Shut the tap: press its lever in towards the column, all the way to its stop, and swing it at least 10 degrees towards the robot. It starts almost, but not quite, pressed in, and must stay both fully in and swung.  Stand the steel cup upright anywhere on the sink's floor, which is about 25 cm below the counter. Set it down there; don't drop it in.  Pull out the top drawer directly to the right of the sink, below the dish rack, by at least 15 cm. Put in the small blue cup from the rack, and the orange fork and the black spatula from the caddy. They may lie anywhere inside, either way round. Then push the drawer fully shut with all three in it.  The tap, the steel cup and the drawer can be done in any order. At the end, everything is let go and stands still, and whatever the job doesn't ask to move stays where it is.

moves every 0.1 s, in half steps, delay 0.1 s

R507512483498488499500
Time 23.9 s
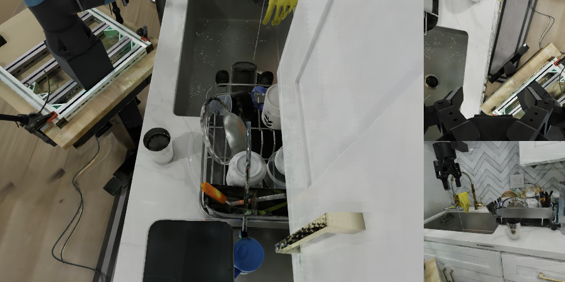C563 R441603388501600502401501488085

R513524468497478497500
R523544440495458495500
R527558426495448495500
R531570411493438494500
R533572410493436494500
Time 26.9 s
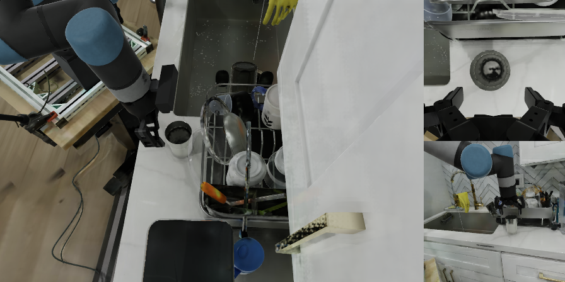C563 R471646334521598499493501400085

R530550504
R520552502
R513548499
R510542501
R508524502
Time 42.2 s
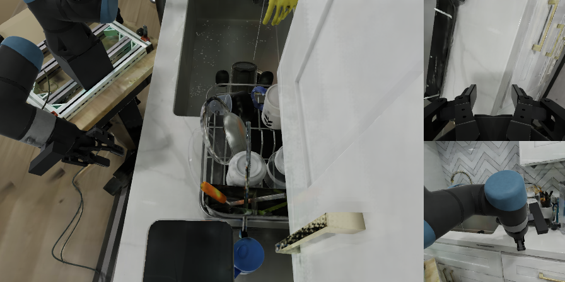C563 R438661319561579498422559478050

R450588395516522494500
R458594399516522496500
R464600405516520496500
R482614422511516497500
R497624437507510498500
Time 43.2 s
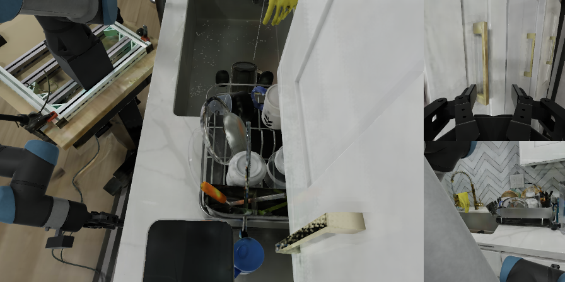C563 R432708289564577498423564503050

R504512495
hold
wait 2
R510506494
R519514493
R525520492
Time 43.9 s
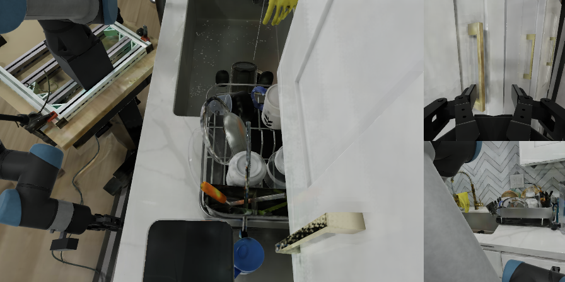C563 R433711288564577498423564503050

R525522492
R521522493
R516520496
R509512498
R504504499
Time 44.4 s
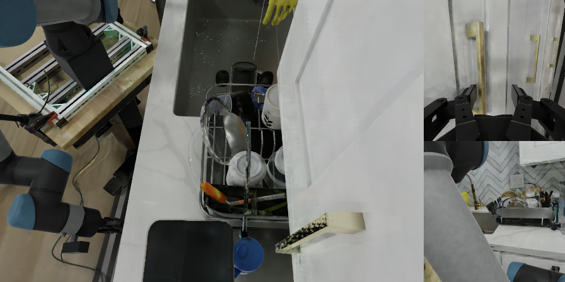C563 R438715287564577498423564503050

hold
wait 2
R494504498498500499500
R488508499
R465508501
R441504502
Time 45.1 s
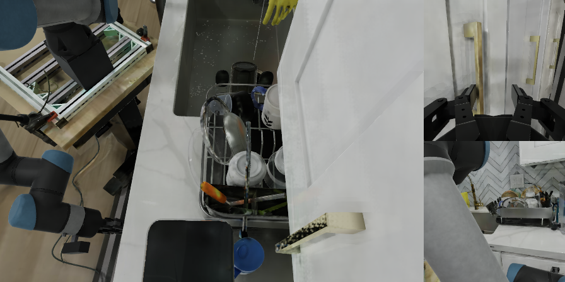C563 R438716287564577498423564502050

R418502504
R409502506
R417500506
R430498505
R451482503501500504500
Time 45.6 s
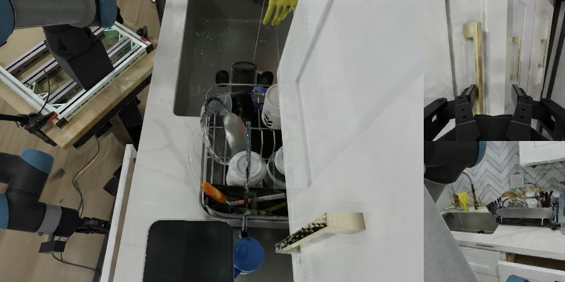C563 R422716287564576498424564502050

R462464502500500508500
R475428501500500521500
R479406502500502529500
R487390503501502535500
R491394504501500534500
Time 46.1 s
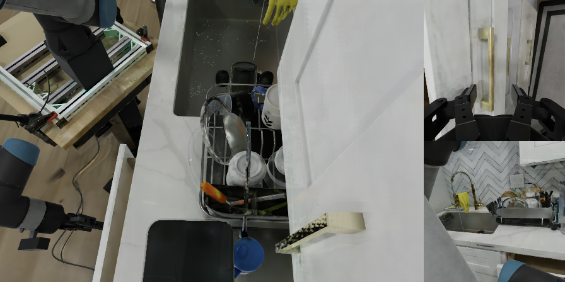C563 R415704287553584498416554503050

R506412502502500530500
R518432501502500523500
R544460498500500515500
R561476496499500510500
R564488495
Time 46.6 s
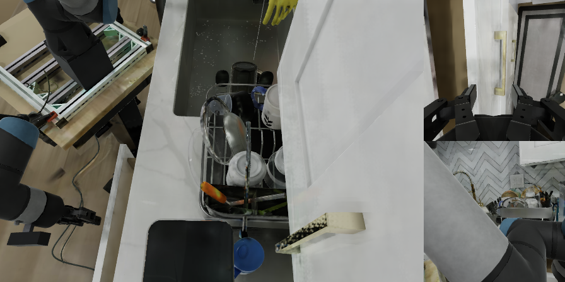C563 R420688288537593499407537503050

R554492494
R528496495
R511498497
hold
hold
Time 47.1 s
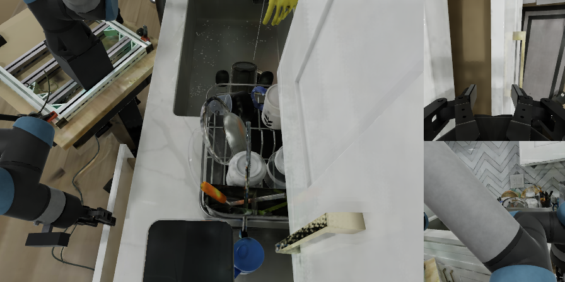C563 R428687287535594499406535503050

R500520500
R504542501
R499548502501500502500
R493540502501500504500
R472524503500500506500
R456514502500500508500
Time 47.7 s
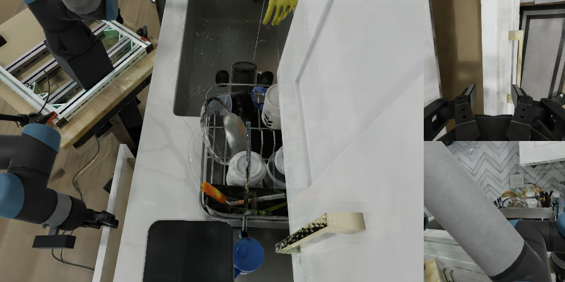C563 R428694287533594498406533503050

R424504506501500517500
R403500506502500523500
R381496509503500528500
R378494507502500530500
R375494509502502530500
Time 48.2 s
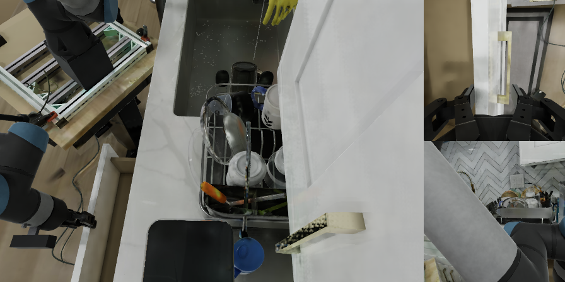C563 R409694287519598499402519503050

R379494508500502529500
R402494508500502523500
R428496507501500517500
R463498504502500509500
R482498503
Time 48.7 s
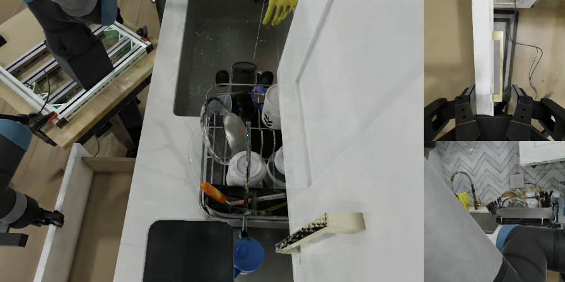C563 R388694288501600500400501503050

R496498501
R496498501
R496498501
R498498501
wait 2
R502474501
R506450502
R520414502499502498500
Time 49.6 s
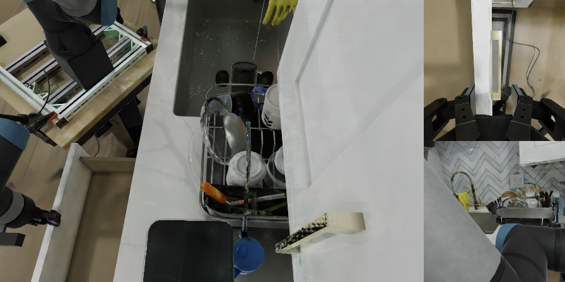C563 R387693288500600500400500503050

R535396501497502497500
R565390506490504491500
R586398511487506488500
R605404517484510483500
R609404518484510483500
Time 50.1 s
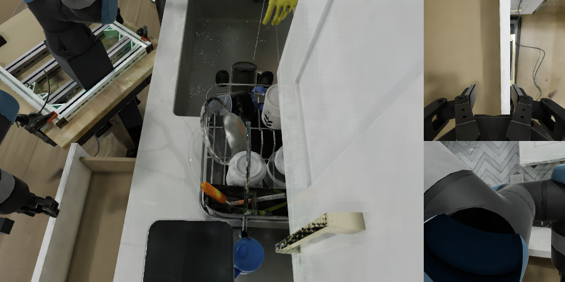C563 R399669290505600494400506507050

R611404520483510481500
R611404520483508481500
R611406518484510481500
R614406517484510483500
R619412514483510481500
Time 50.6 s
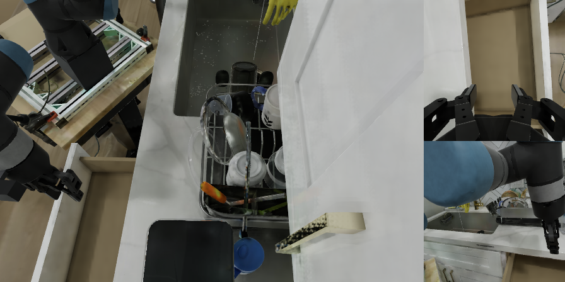C563 R423647294518596480403521513050

R623416511481510480500
R629428507483510479500
R632434503483510479500
R636442494482510476500
R640448489480510476500
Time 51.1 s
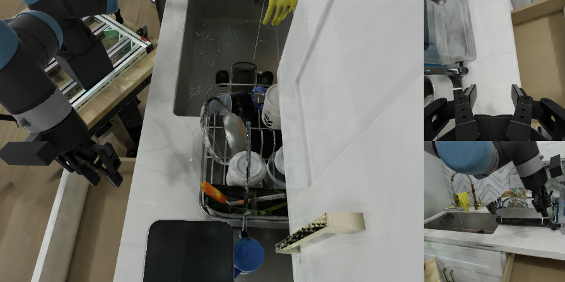C563 R451630296530589465409538518050

R644460484480510474500
R645468480482510474500
R644476476482510474500
R646478476482510474500
R637482478482510476500
